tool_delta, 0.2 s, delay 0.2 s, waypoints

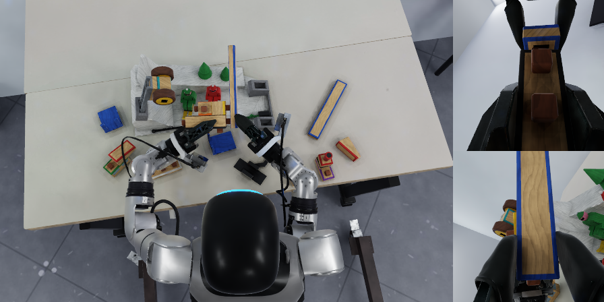R 26 852 359, -70 -20 69, 11 92 38, 31. L -34 860 349, 84 -31 44, 10 89 44, 31. Camera 1013, 0 95 31, 100 0 0

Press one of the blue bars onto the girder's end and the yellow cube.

R494497496501498496487 L512499505502504497486
